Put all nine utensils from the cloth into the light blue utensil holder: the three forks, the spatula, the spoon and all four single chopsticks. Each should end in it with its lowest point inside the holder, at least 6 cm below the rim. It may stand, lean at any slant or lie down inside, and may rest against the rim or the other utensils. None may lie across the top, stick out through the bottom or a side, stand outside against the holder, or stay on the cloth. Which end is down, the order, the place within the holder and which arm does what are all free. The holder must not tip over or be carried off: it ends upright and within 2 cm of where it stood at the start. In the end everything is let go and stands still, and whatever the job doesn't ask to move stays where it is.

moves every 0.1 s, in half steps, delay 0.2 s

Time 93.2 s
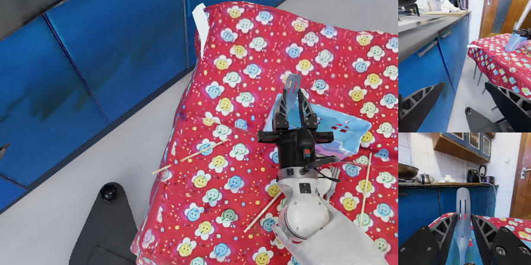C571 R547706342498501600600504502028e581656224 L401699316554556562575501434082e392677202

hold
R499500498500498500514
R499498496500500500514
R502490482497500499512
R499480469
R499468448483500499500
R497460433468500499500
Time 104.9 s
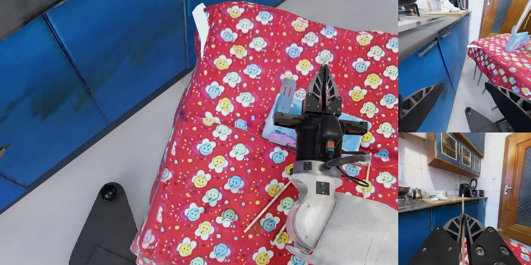C571 R552666335511493599599500489003e577604243 L401699316554556562575501434082e392677202

R498532501496500501498
R498562504493500500498
R499568506493500500498e516560499
R499566506493500500498e524566489
R503570505491500501498
R498566504491500501498
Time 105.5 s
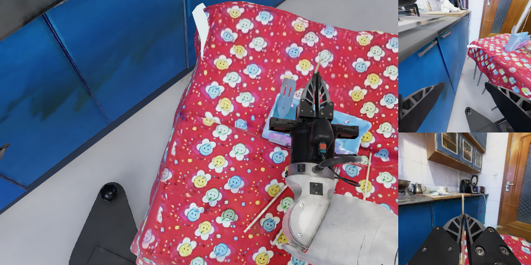C571 R551677336510497599599499490003e578612244 L401699316554556562575501434082e392677202

R499566506491500501498e507556496
R499568506491500501498e511564488
R504564502494502502498
R498538501
R498532501496500501498e508536483
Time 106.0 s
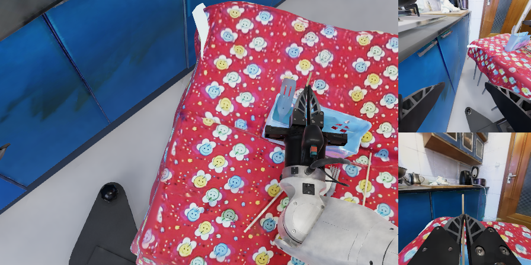C571 R551694338510505599599499490003e580625244 L401699316554556562575501434082e392677202

R498532504e511542476
R504532502496502501498
R499526503
R499518503e503524486
R498516501e508528480
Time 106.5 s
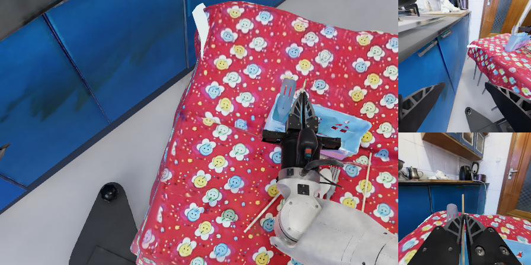C571 R551702338511508599599499489003e580634242 L401699316554556562575501434082e392677202

R502514499498500501498
R498512501
R503510501
R500512500e503518486
R498512501497500499498e505520482
